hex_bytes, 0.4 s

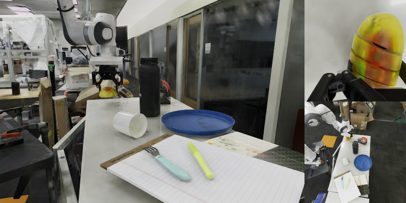R -208 178 1000, -2 100 9, -100 -1 -8, 74. Camera 238, 0 22 98, 100 0 0

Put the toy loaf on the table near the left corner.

7827FE91F7F37FF7F19E5
